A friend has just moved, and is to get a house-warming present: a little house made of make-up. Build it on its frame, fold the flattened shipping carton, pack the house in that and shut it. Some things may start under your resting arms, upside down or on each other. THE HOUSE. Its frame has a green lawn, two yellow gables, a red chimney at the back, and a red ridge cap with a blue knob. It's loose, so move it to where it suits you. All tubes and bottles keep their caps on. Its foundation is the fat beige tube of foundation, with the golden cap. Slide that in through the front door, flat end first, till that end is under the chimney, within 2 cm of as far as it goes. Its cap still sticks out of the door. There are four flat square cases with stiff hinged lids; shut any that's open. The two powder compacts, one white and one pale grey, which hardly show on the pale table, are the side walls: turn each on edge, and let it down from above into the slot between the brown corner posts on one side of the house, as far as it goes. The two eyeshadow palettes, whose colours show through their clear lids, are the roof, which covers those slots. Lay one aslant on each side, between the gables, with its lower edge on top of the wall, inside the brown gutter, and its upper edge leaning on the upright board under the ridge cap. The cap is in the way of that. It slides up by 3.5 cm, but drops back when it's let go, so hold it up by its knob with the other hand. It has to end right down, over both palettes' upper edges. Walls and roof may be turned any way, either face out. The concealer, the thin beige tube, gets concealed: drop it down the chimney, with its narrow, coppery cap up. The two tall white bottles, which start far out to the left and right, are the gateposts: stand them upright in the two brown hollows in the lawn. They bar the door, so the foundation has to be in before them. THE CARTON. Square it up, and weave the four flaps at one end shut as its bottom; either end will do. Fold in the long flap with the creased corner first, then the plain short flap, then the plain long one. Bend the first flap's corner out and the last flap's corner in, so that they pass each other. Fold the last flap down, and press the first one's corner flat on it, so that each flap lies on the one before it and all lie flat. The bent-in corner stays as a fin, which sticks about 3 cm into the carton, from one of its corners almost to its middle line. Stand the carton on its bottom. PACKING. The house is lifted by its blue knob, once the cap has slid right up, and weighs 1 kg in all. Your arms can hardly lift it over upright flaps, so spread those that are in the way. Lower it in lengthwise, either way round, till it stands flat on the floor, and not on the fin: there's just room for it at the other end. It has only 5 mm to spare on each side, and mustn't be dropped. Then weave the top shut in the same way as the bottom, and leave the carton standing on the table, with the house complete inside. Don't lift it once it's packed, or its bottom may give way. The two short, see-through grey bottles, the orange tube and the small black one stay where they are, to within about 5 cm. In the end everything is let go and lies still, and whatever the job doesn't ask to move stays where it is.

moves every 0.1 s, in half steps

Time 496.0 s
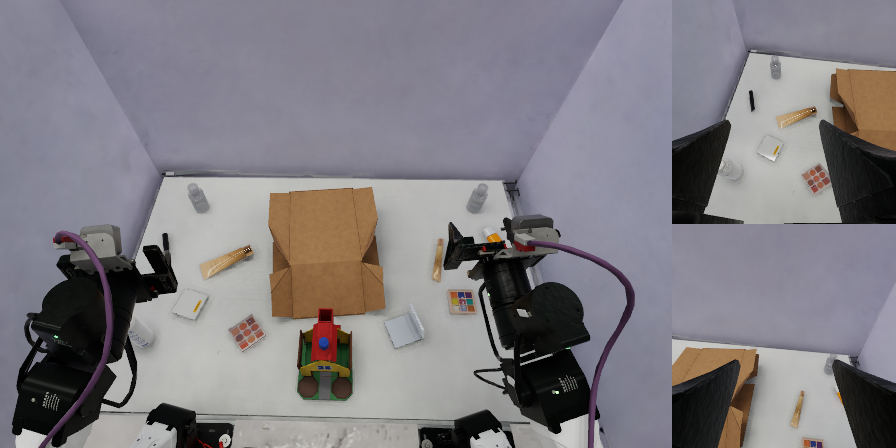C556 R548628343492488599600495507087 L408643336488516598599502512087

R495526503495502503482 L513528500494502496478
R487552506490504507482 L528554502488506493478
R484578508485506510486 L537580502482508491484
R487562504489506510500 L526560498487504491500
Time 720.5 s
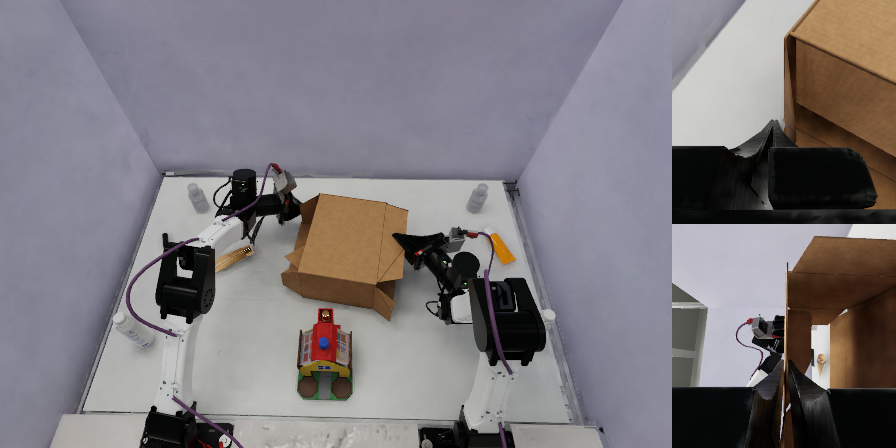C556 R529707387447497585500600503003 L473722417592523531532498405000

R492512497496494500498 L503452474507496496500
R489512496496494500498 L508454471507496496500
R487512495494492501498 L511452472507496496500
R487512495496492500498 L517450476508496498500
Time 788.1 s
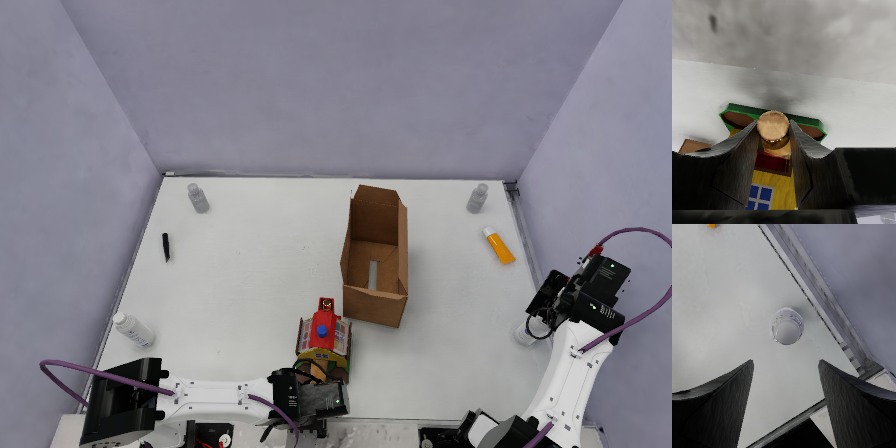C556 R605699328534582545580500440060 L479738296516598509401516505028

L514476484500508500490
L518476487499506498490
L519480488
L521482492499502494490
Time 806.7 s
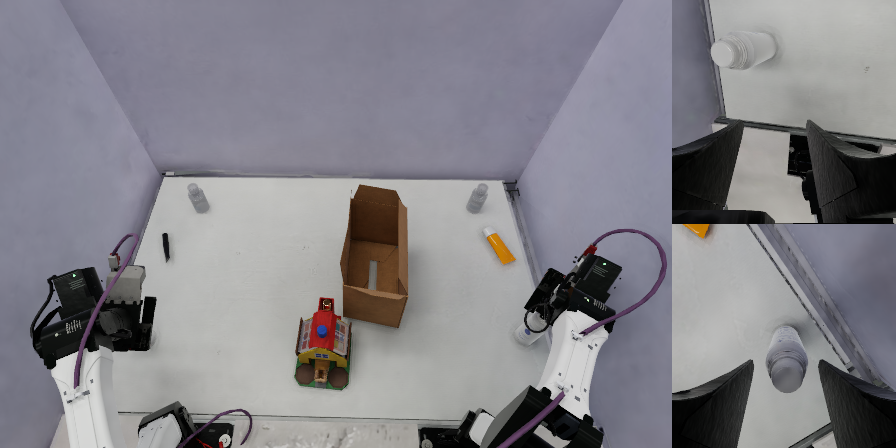C556 R609709334534582545580500440060 L386697318485588545599517500061

L453490541525446488500
L452490544528446488500
L455494545526448489500
L457496544524452490500
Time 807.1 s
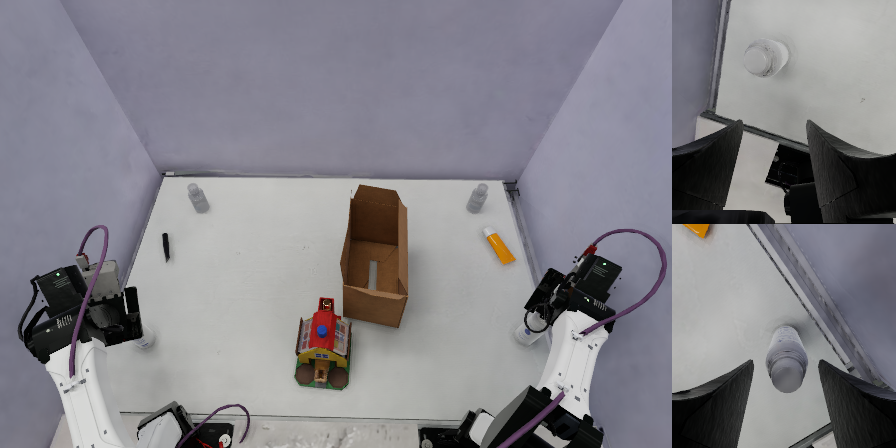C556 R609709334534582545580500440060 L380698322478586546595509529061

L462496541521458494500
L471496532516470496500
L474494529515474499500
L472496525513476500500
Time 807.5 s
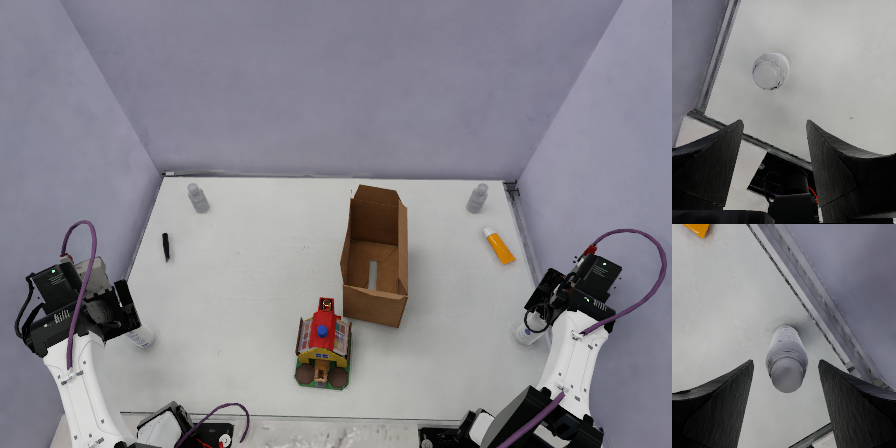C556 R609709334534582545580500440060 L377698324476585547591503541061

L470496524513474500500
L470498524513474500500
L470498524513474500500
L473496522512478501500
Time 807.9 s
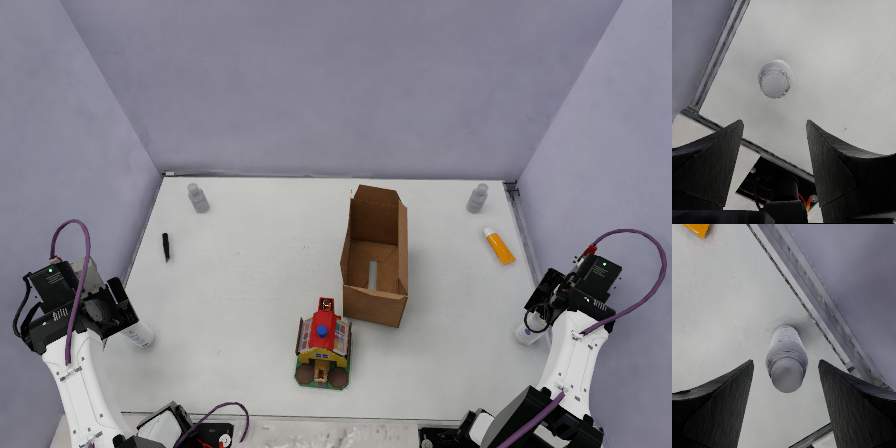C556 R609709334534582545580500440060 L375699326473584547586500551061

L477494520510484502500
L481494516509488505500
L483492515507492505500
L485490514507494505500
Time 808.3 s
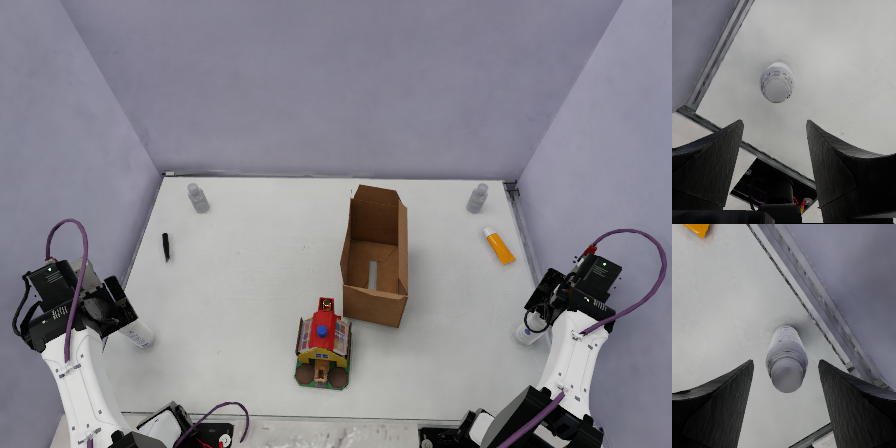C556 R609709334534582545580500440060 L374699327472584546584499554061

L485492514507494505500
L485492514507494505500
L485492514507496505500
L485492514507496505500
L485492514507496505500
L485490514507496505500
L487492513507496505500
L487492513507496505500
L487492513507496505500
L487492513507496505500
L487492513507496505500
L487492513507496505500
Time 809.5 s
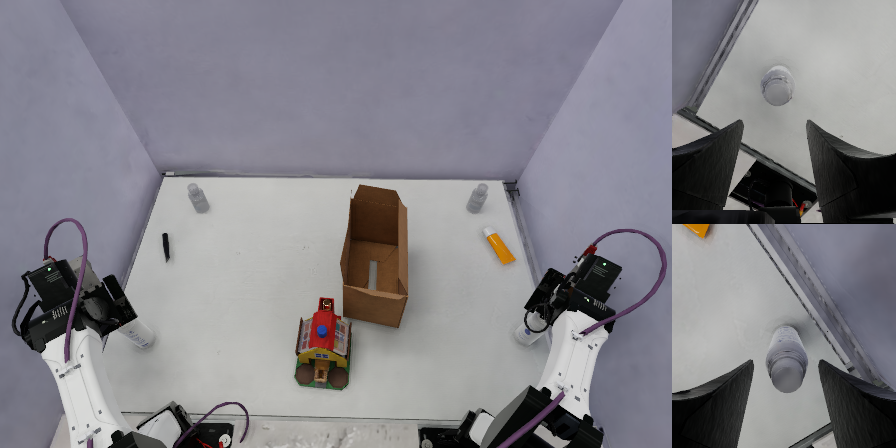C556 R609709334534582545580500440060 L373699327471583547584499555061

L489494510504496504500
L494496505
hold
hold
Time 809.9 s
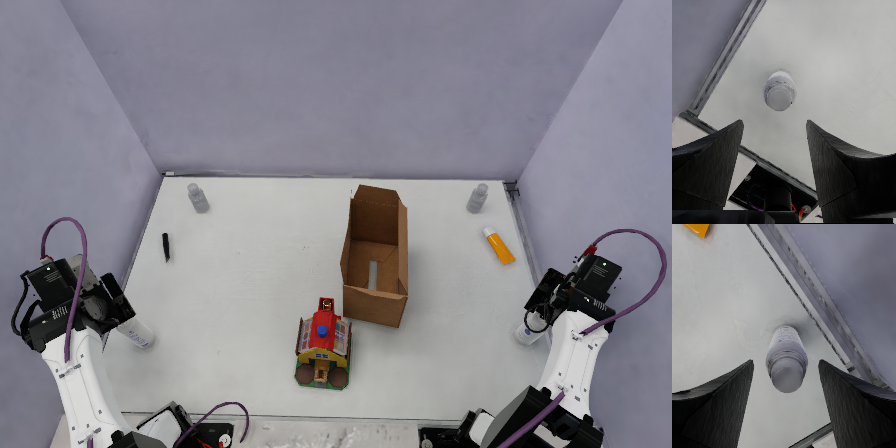C556 R609709334534582545580500440060 L372698328468582548583499556061

hold
hold
R500500500500500500460
R500500500500500500460
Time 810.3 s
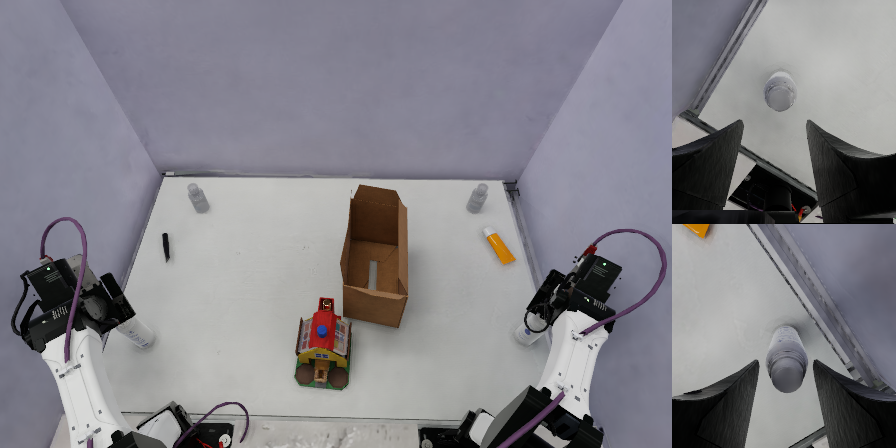C556 R609709334534582545580500440042 L372698328468582548583499556061

R500500500500500500460
R500500500500500500467
R500500500500500500467
R500500500500500500467
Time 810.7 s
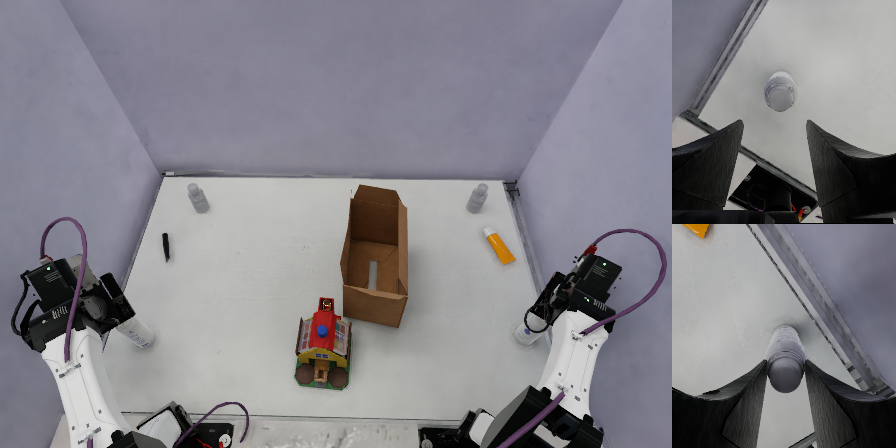C556 R609709334534582545580500440034 L372698328468582548583499556061

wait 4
R490472503502496499490
R482442504502492499490
R453436505502480499490
R429430511504470498490
R419434518507464496490
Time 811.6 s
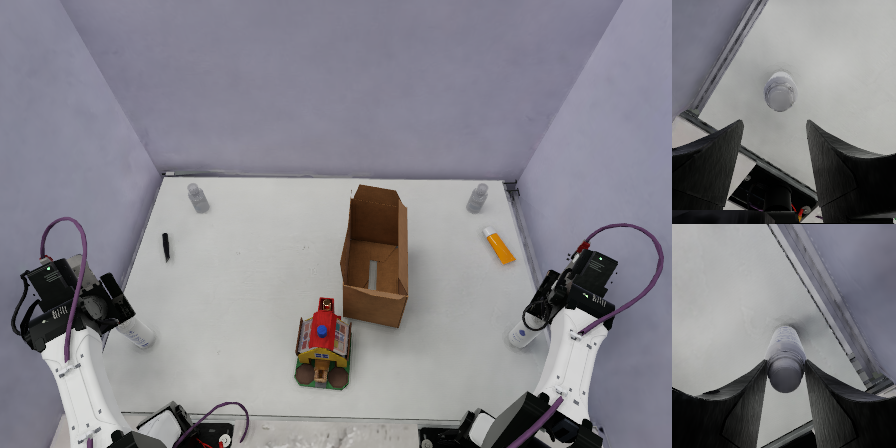C556 R603706333529585544584500445034 L372698328468582548583499556061

R411438515509458496490
R412438512511458495490
R419442513511460495490
R413444510511458495490
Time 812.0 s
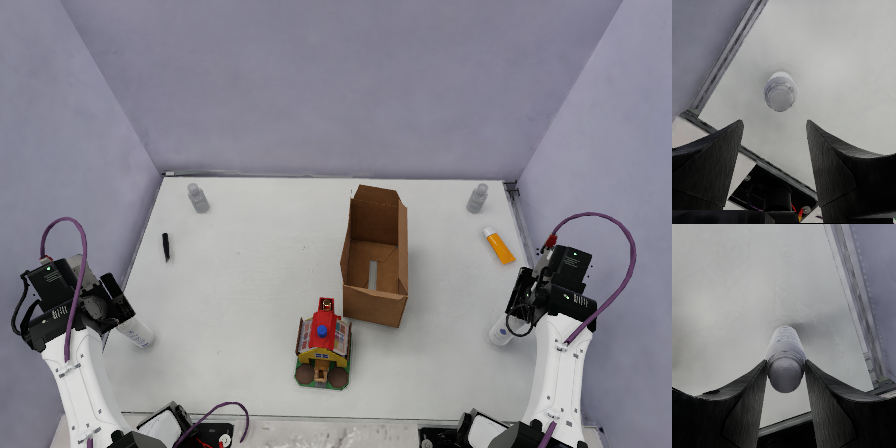C556 R590702334520585549593500462034 L372698328468582548583499556061

R411446506512458496490
R415448504512460496490
R412446499512460496490
R411448495510460497490
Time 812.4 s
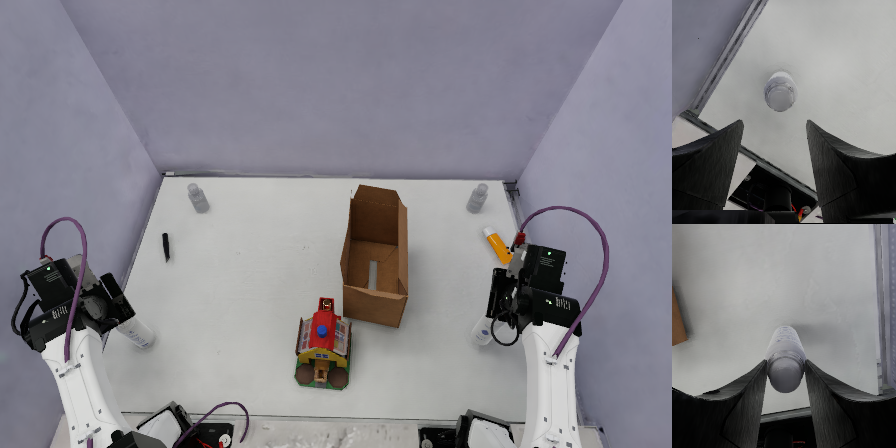C556 R576700333510585552598500481034 L372698328468582548583499556061

R414450493510462497490
R413448492511460499490
R413446487513460498490
R418446487513462500490
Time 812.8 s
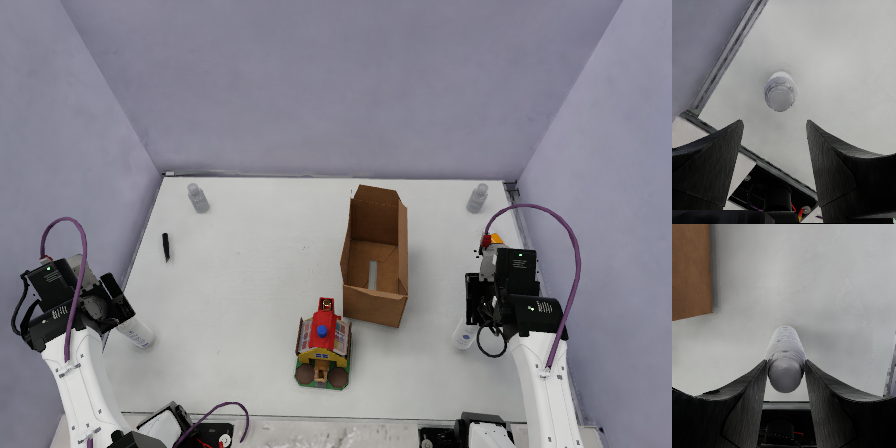C556 R563698331499585552600500502034 L372698328468582548583499556061

R416446484513462500490
R416446479512464501490
R420448479512466501490
R420448475513466503490
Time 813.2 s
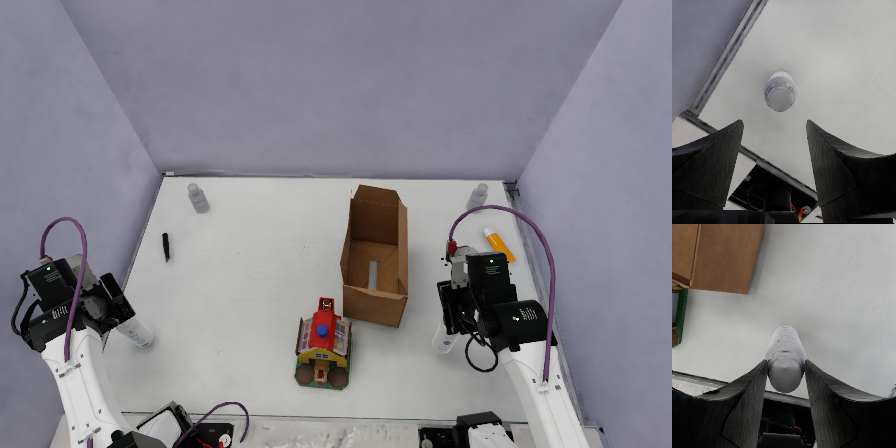C556 R549695327487585551597500524034 L372698328468582548583499556061

R423448471513468503490
R429450473513470503490
R427448469513470503490
R428448467511470504490
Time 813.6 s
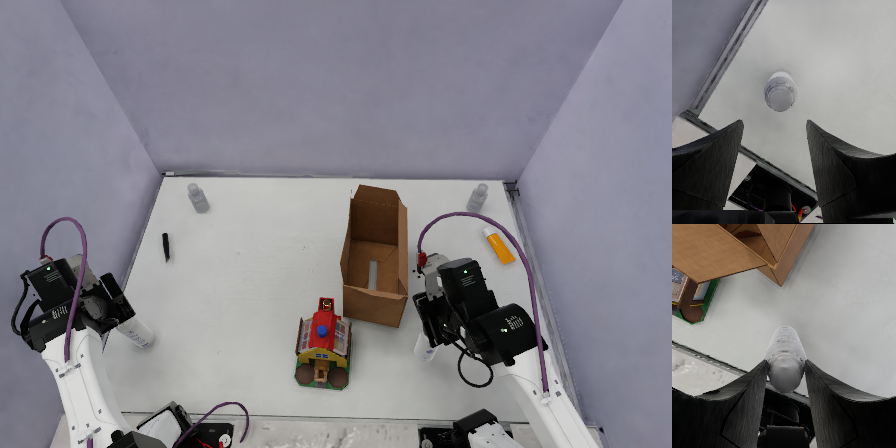C556 R536692321477585547590500543034 L372698328468582548583499556061

R435450468511472504490
R434450466512472505490
R435452463512470505490
R440456465510474506490
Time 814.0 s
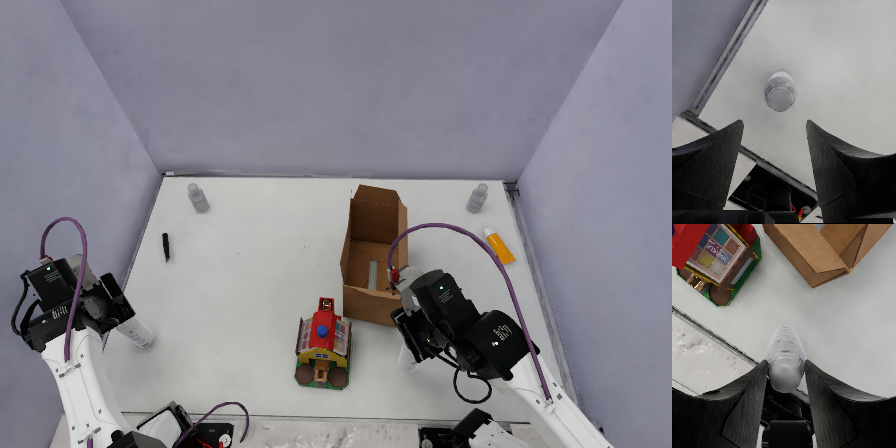C556 R526689313468585542580500560034 L372698328468582548583499556061

R437454462510470506490
R436454460508470507490
R440456465507472505490
R439454459508470507490
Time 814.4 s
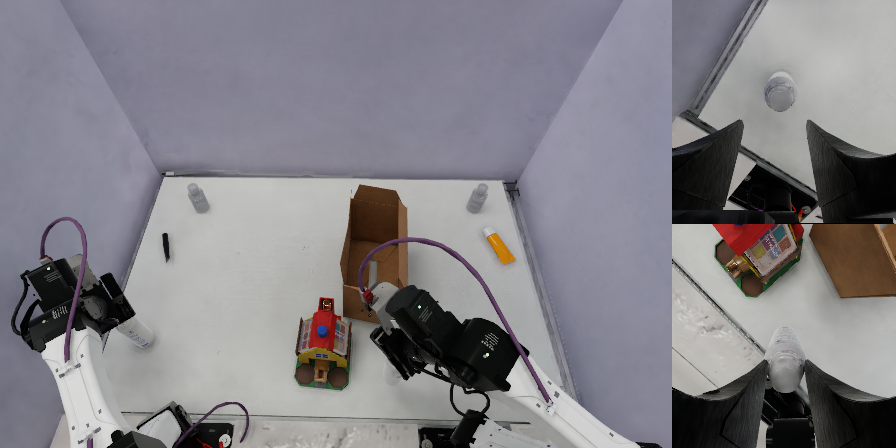C556 R516687306460585535567501574034 L372698328468582548583499556061

R440454456508468507490
R447456461508472507490
R438470466506472508490
R432486471506474508490
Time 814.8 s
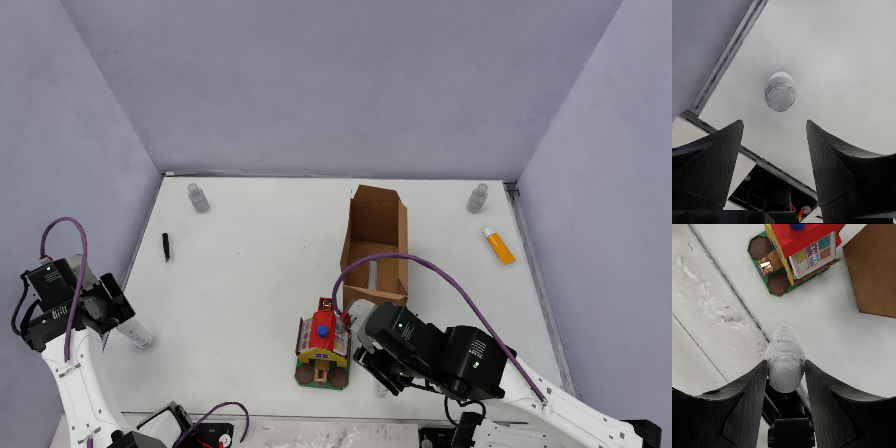C556 R508686298456585527553501585034 L372698328468582548583499556061

R432492476507476510490
R431508501508486512490
R436524523509496513490
R439540535508500512490
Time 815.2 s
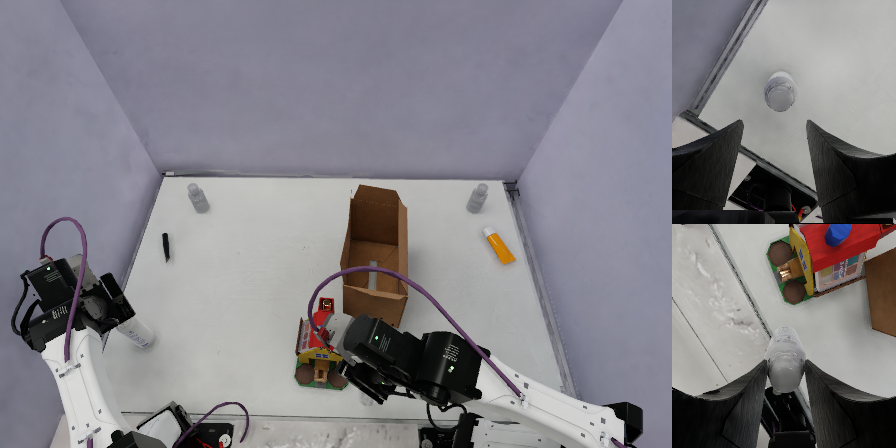C556 R502689296453585523546501589034 L372698328468582548583499556061

R447534533508500512490
R451520536509500513490
R453506537508500516490
R456502537508500516490
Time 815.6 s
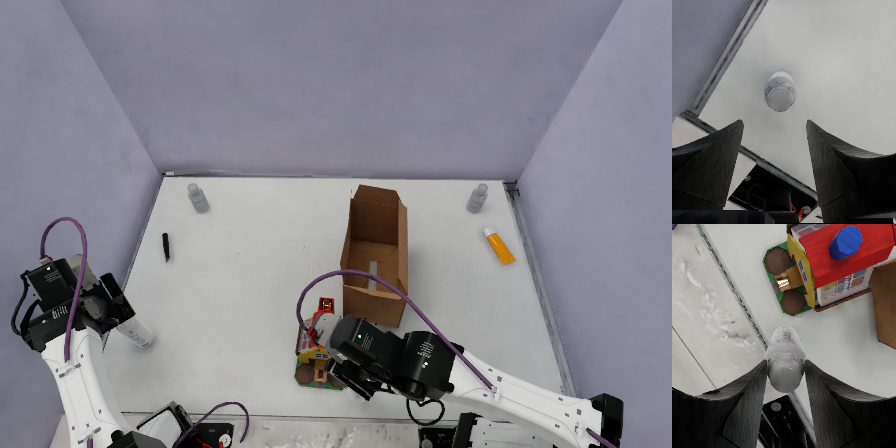C556 R497697299454586523546500589034 L372698328468582548583499556061

R465498529507498514490
R470498524508496512490
R472494520506496513490
R473496522505496511490
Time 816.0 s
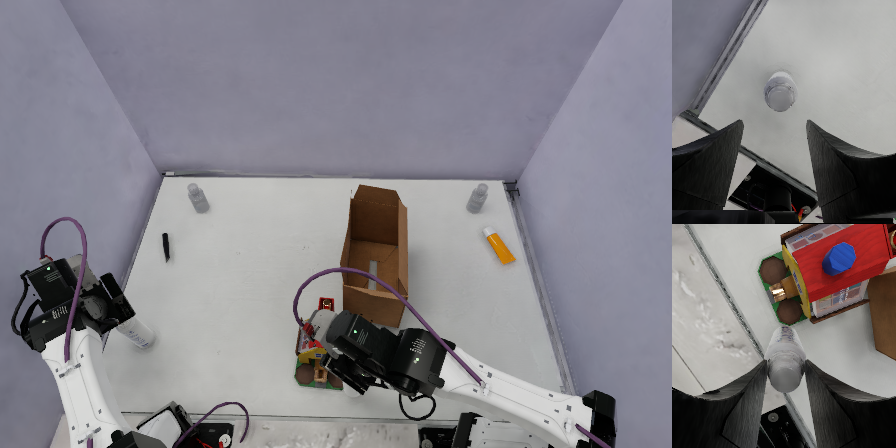C556 R494699302453585525547500588034 L372698328468582548583499556061

R473498522505498511490
R475498521504498509490
R474496520504496509490
R476492519505496511490
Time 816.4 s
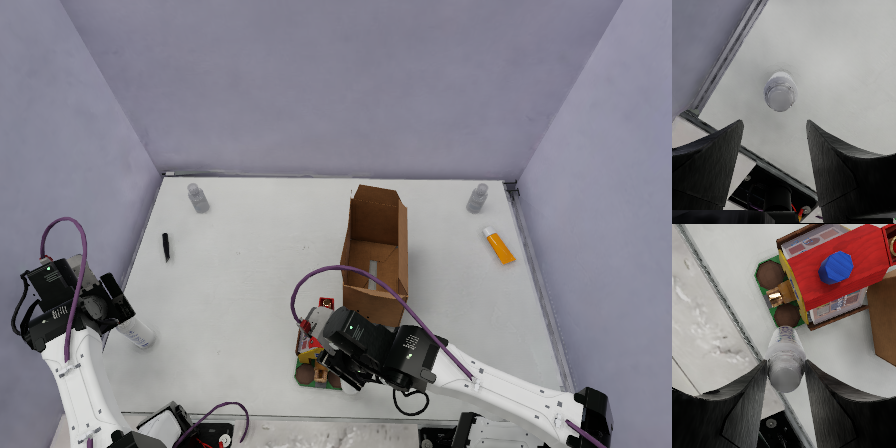C556 R493701304454585525547500588034 L372698328468582548583499556061

R478490515505496511490
R480486510505496511490
R482484509505498511490
R484484508504498509490
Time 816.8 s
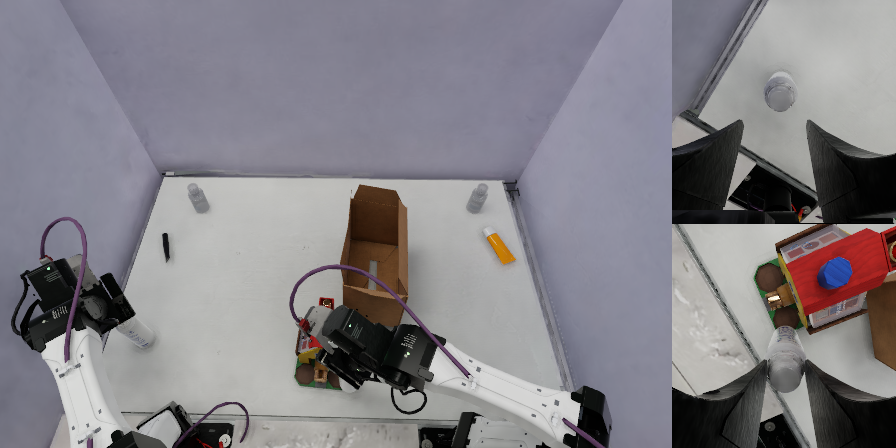C556 R493702305453585525547500588034 L372698328468582548583499556061

R484484508504498509490
R486484507504498509490
R484484508504498509490
R484484508504498509490
R486486507504498509490
R484484508504498509490
R484484508504498509490
R484484508504498509490
R484484508504498509490
R486484507504498509490
R486486507504498509490
R489486505504498507490
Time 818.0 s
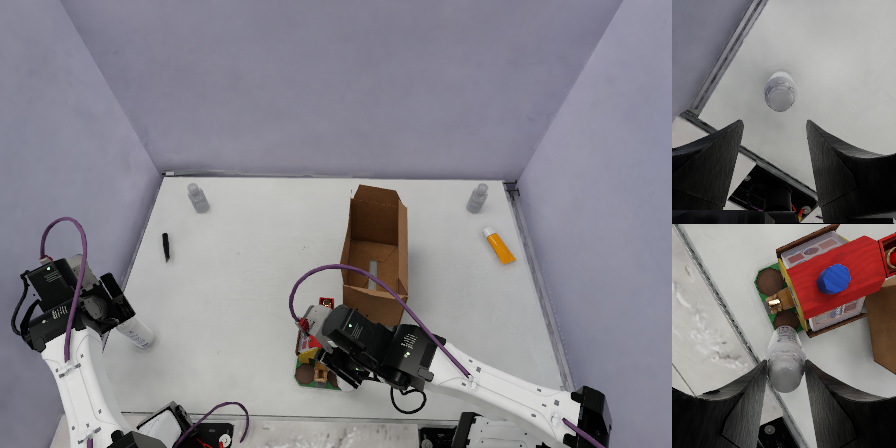C556 R492701305452584526546500589034 L372698328468582548583499556061

R491488504503498505490
R493490504
R493490504
R493490504
R493490504
R493490504
R495490503
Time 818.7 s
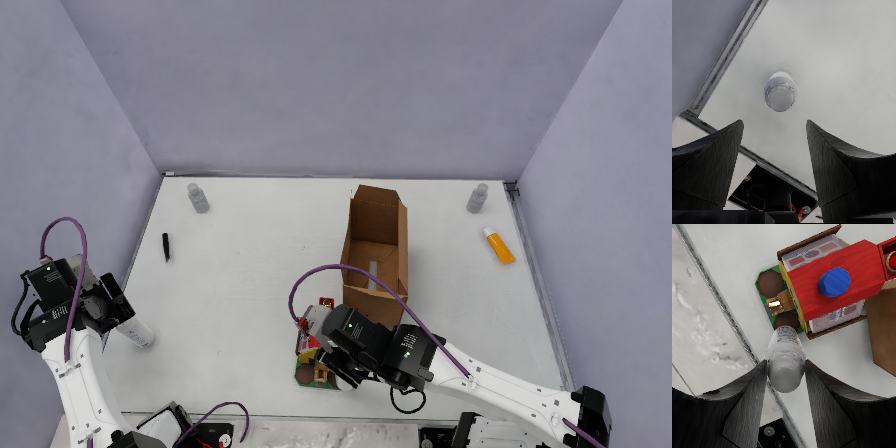C556 R491701305451583526546500589034 L372698328468582548583499556061

R495490503
R496492502
R497492504
R497492504
R492496506
R486502512
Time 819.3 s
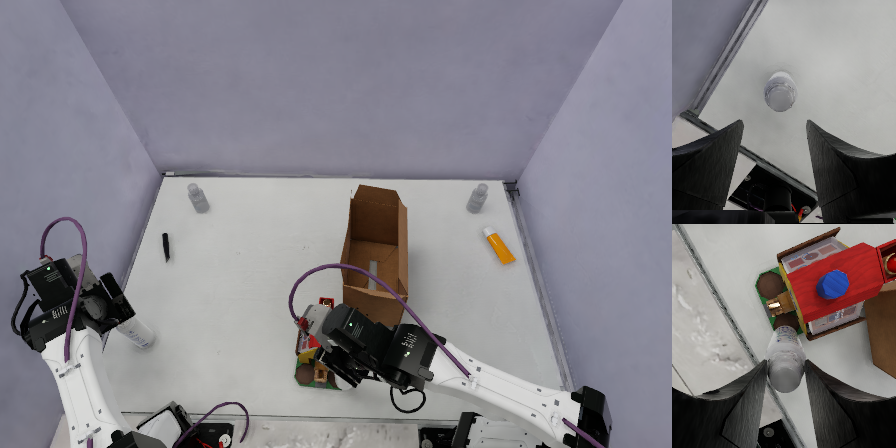C556 R491701305451583526546500589034 L372698328468582548583499556061

R480506514499500503490
R478508515
R482504513
R485502510
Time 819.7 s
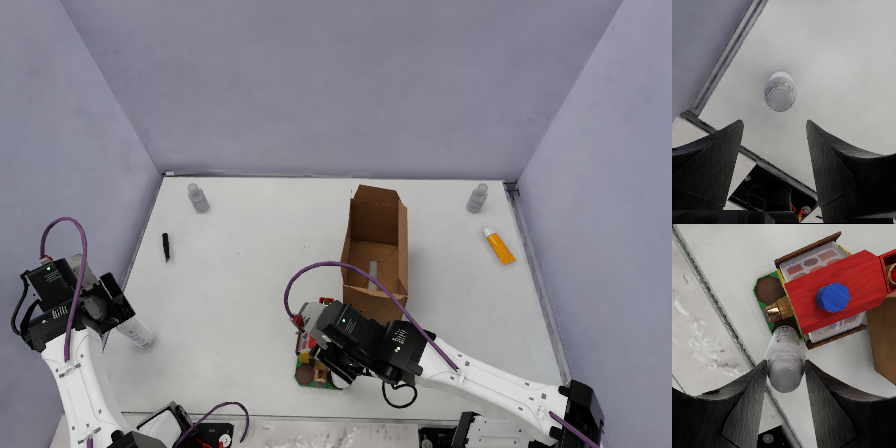C556 R489703307451584525546500589034 L372698328468582548583499556061

R487502506
R491506504
R495512503
R498514501
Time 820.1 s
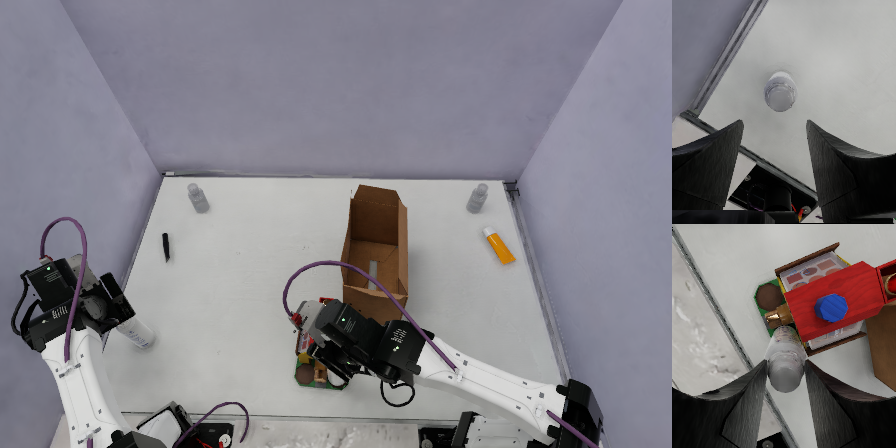C556 R487703308449582526546500589034 L372698328468582548583499556061

R502514499
R502510499
R502508499
R502508499
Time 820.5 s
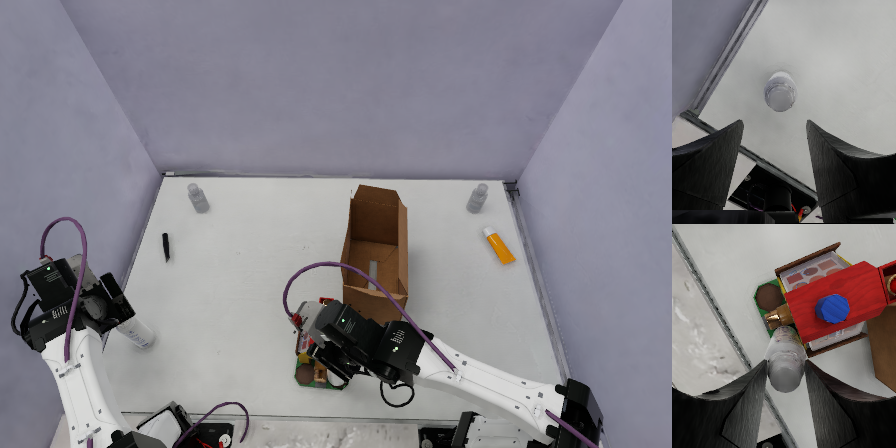C556 R487704308449582526546500589034 L372698328468582548583499556061

R504508498
R504508498
R504508498
R504508498
R504508498
R504506498
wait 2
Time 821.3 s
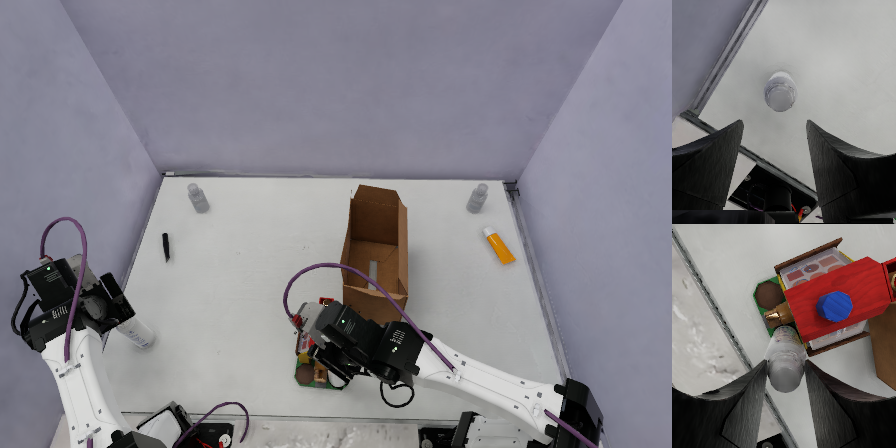C556 R488705308450583525546501589034 L372698328468582548583499556061

R500502500
R500506500
R500510500
R500512500
R500512500
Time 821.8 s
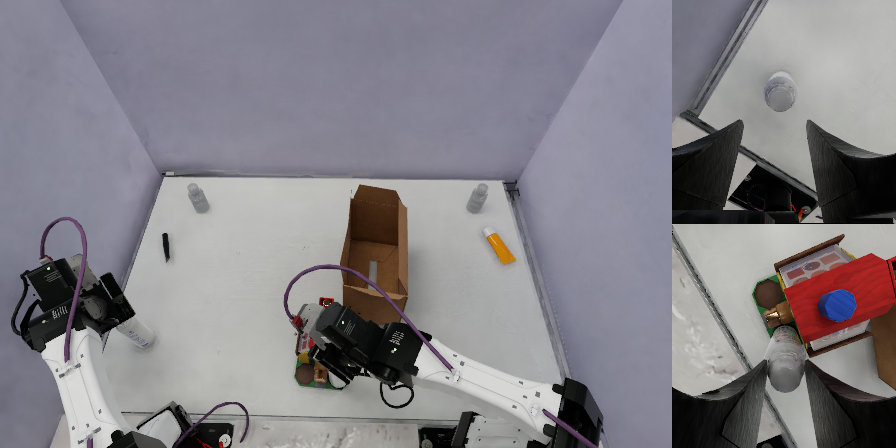C556 R488707308450583525546501589034 L372698328468582548583499556061

R498510501
R498510501
R498510501
R500508500
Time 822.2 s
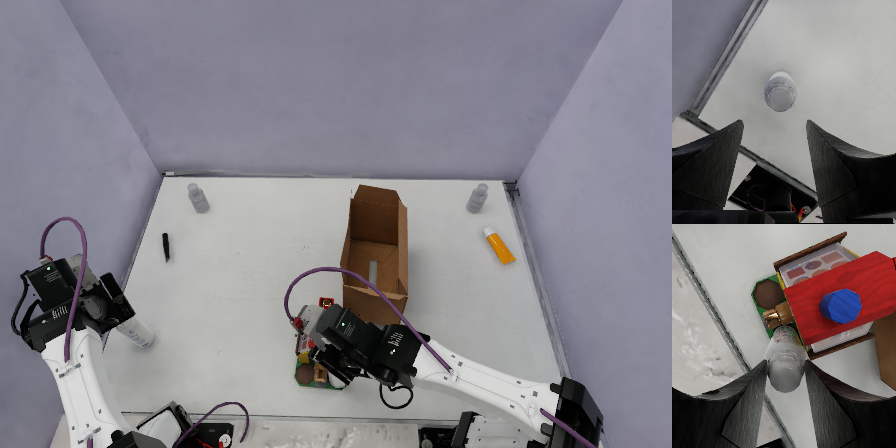C556 R488708308450583525546501589034 L372698328468582548583499556061

hold
hold
hold
hold
R501502497499500498519
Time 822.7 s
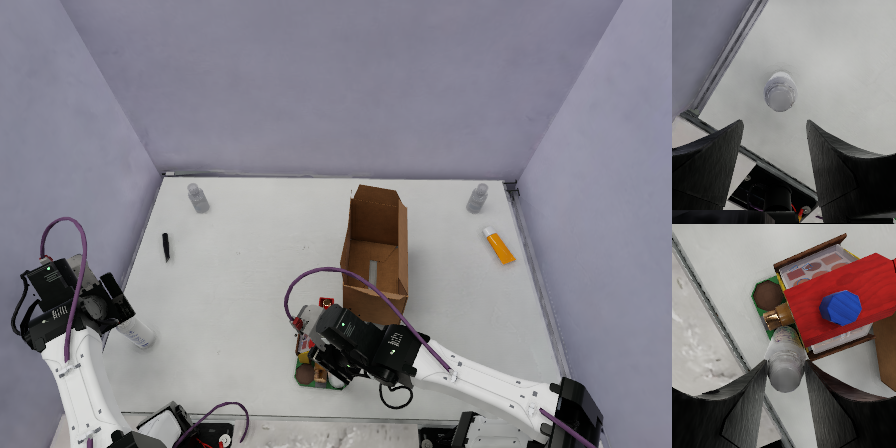C556 R487708308449582525546501589034 L372698328468582548583499556061

R501502497499500498519
R501502497499500498518
R504504498
R505504497
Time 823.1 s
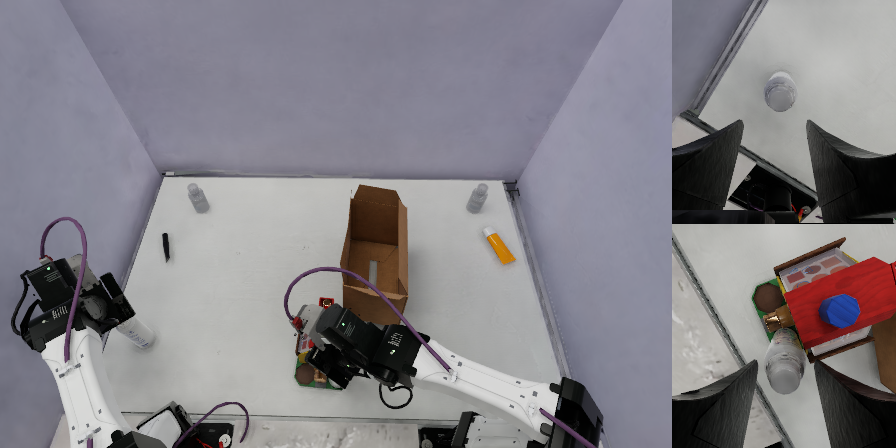C556 R487708308449582526546501589052 L372698328468582548583499556061

R504504496
R504504496
R504504496
R505504497
R505504497
R505504497
R505504497
R505504497
R504504496
R505504497
R505504497
R504504498
R504504496
R504504496
R504504498
R505504497
R505504497
R504504496
R505504497
R505502497
R505504497
R505502497
R504504496
R504502496
R505502497
R504502498
R505502497
R516476492 L500518509
R527448487 L499534521500502500500
R527440487 L499540521
R521412503504506500500 L498546519
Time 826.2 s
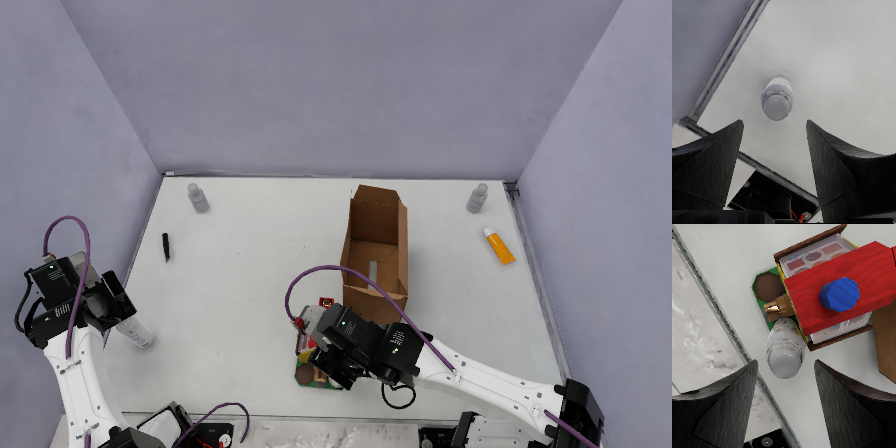C556 R490705307451584524546501589052 L372700331468581549583499555061

R521398519507512501500 L497544513
R524396530508516498500 L493540512
R527400540509520496500 L493540512
R531414545509522491500 L495540512
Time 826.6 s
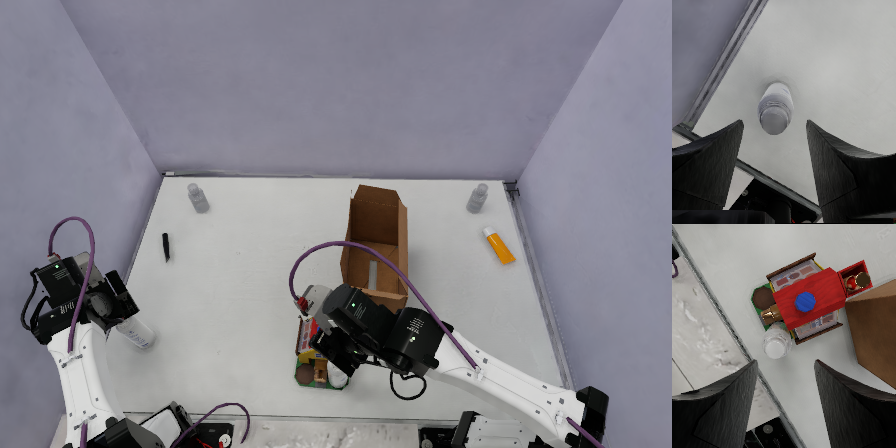C556 R490690311450581530550499587052 L371704333469581549583499555061

R532420547507524488500 L494540510
R529444535505520488500 L496534506
R530442539506522490494 L498528501
R535440543508526489494 L501522497
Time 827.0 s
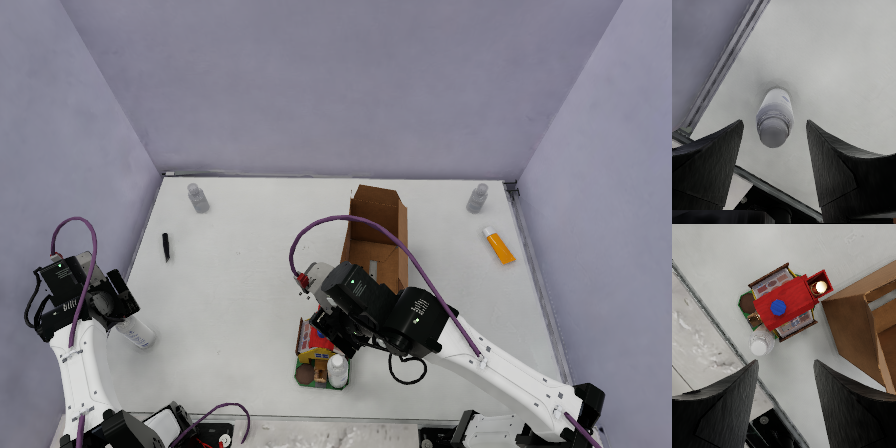C556 R492680317455582536556495582049 L370705335468581550583499555061

R536426554511530490495 L502520495
R529438546510526493500 L504522494
R536446549511528490500 L504522494
R543452555510532488500 L505522493
